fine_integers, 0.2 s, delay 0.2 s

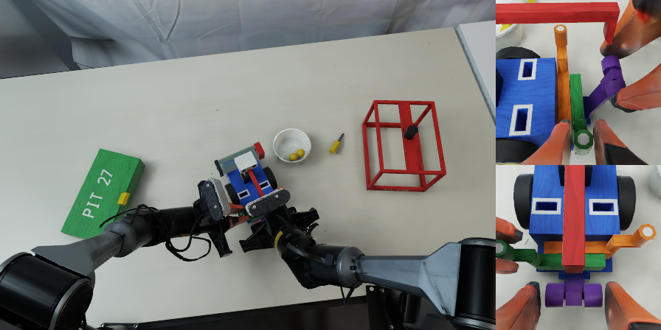R 209 -48 83, 56 17 -81, 29 -96 0, 38. L 227 12 79, 17 -79 -59, -97 -22 2, 12. Camera 9 -5 867, 39 -1 -92, -12 -99 -4
20911,-4814,8272,-28772,-4342,-9240,3764,22713,1248,7896,18667,-14727,9309,1200

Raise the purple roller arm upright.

23413,-4073,8653,-28443,-4308,-10024,3338,22429,1165,7799,18525,-14841,9106,660
